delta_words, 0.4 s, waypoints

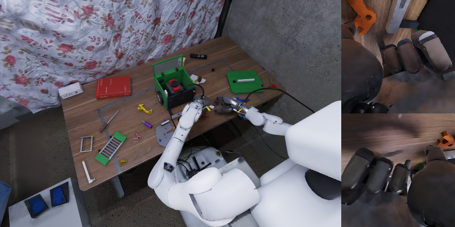R 294 929 596, -51 86 5, -8 1 -100, 39, tips -66 -137 233, -65 -187 232, -25 -142 141, -5 -144 132, 11 -151 128. L 211 925 570, 0 100 1, 6 -1 100, 45, tips -73 138 217, -76 196 221, -35 149 126, -22 154 116, -3 163 109. Camera 963, 0 86 51, 100 0 0

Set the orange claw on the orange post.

R right 0 open 3t500500500i500500500 L left 1 down 26 near 5 cw 1 close 1i500500500
